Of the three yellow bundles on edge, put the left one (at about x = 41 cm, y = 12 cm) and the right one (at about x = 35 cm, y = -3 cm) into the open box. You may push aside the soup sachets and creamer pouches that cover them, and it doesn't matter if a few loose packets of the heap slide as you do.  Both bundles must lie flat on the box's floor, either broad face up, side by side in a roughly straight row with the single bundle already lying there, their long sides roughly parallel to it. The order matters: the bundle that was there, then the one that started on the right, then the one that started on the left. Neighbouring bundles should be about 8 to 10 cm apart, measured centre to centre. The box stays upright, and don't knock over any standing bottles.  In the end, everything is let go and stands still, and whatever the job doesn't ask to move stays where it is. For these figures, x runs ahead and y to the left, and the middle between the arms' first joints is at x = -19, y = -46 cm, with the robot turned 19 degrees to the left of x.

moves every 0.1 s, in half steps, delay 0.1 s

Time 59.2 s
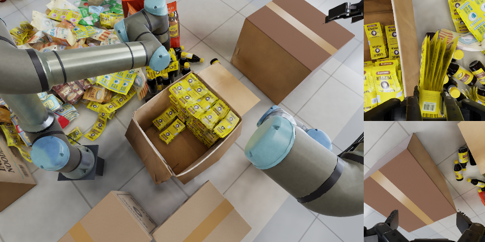C569 R633629390496587549400499495088 L489700382502600499444502582029

L591496256498492498490
L566498265498494498490
L543500278496494500490
L523500295496494498490
L509502316496496500490
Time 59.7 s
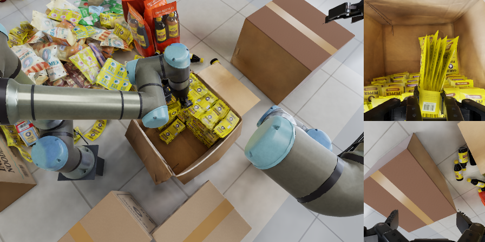C569 R633629390496587549400499495088 L501700332503600497439504579029

L498502344498496498490
L492502375
L489502409498496500490
L491500445
L495500476
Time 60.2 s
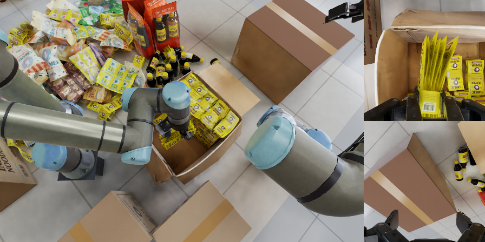C569 R633629390496587549400499495088 L499700309503600496437505578029

L498498492
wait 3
L502504498
L510520499498500498490
L522542499494498496490
L530568500492496494490
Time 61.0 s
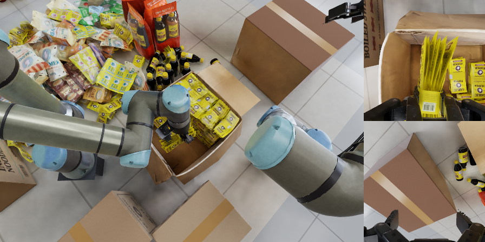C569 R633629390496587549400499495088 L501703308504600494437507578029

L536586500488494493490
L536602502488494491490
L536612504486494491490
L530620506487494489490
L522622505485494489490
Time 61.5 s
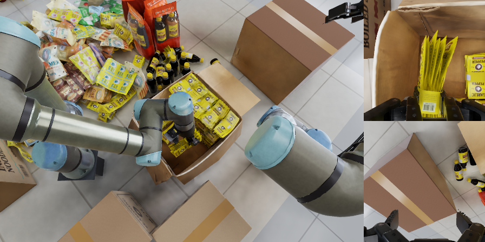C569 R633629390496587549400499495088 L510728309513598484435520573029

L512622507483494487490
L502618506485494487490
L494612506485494487490
L486600505487494489490
L480588505487496489490
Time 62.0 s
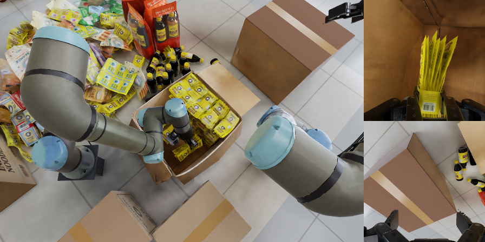C569 R633629390496587549400499495088 L510752310523594473434535566029

L478572505490496491490
L478558503492498492490
L482542501494498494490
L486528501496500496490
L494514500
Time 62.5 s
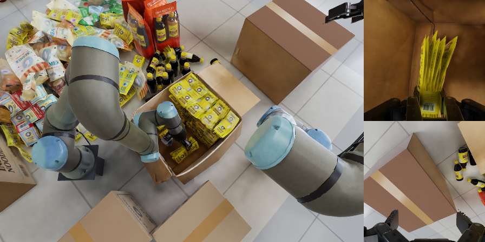C569 R633629390496587549400499495088 L506763310529591469435542564029

L498504502
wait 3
L508506506
L515510513
L521516519
L519516519
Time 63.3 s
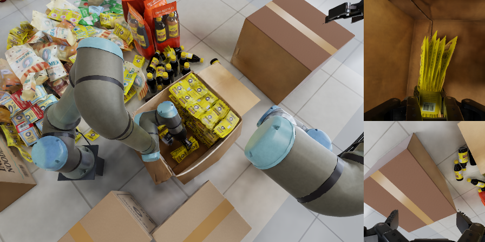C569 R633629390496587549400499495088 L508764312529591469435542564029

L511516513
L504516504
L500512500498500500514
L500506500500500500509
L500502500500500500509
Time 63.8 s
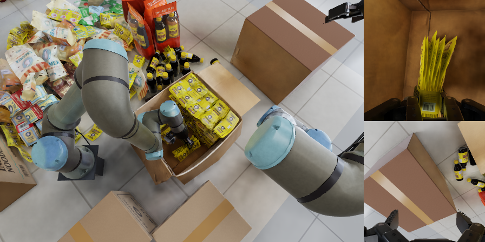C569 R633629390496587549400499495088 L509767314529590469435543563037

hold
hold
hold
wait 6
L498498506500516500500
L497494510500532500500
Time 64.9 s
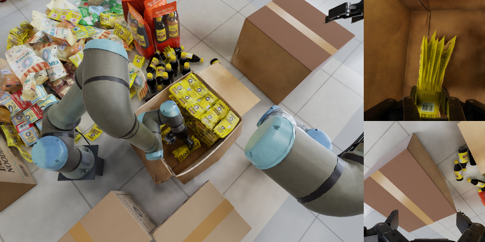C569 R633629390496587549400499495088 L509767314527591467439542567038

L495490516500532500500
L493488516500520500500
L487492521502506500515
L485496525502502502515
L485498521504500502514
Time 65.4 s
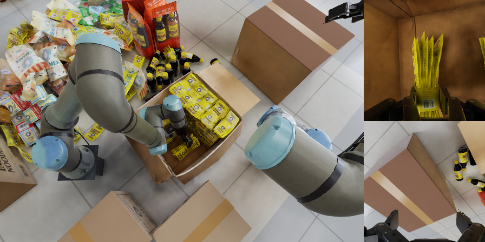C569 R633629390496587549400499495088 L507766318522591465447541574050

L485496521510500507500
L485492519517500511500
L489492515514500509500
L491492512514500509500
L489494513514500509500
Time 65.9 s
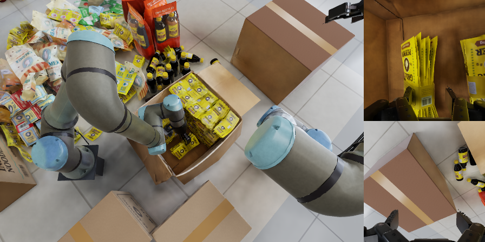C569 R633629390496587549400499495088 L504766321517595473444532577053

L487492517517500513500
L491494512510500507500
L493492510508500506500
L494492508508500504500
L491490512512500509500
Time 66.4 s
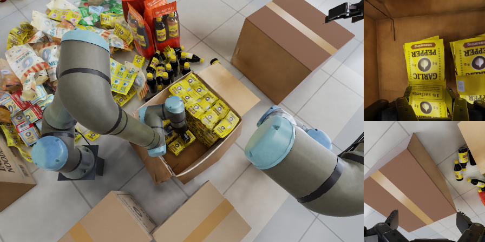C569 R633629390496587549400499495088 L501764324510598482442520579053

L493492510512502507500
L493492510510500507500
L498494508506500504500
L498484508508500504500
L498474508512500507500
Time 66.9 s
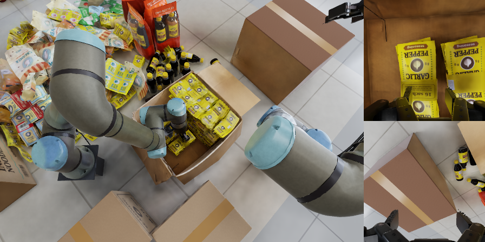C569 R633629390496587549400499495088 L499763327504599490442510581053

L496464508514500509500
L496476504508500506500
L500488502
hold
hold
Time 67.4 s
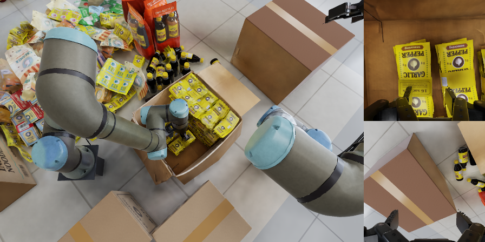C569 R633629390496587549400499495088 L499759327501600495442505581053

L502484498502500498500
L502448496506498496500
L498398494510496495500
L488356493512492491500
L476330491515490487500
L462326490517490485500
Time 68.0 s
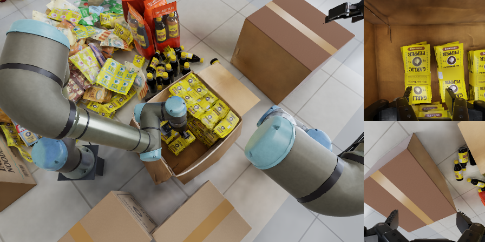C569 R633629390496587549400499495088 L497737326506600502439502579053

L452336492517490485500
L446360495515492487500
L450392497511492489500
L466432500506496492500
L484470501
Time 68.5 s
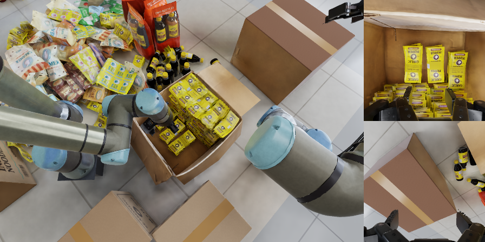C569 R633629390496587549400499495088 L486707325515598513434500575053

L496492500
hold
hold
hold
hold
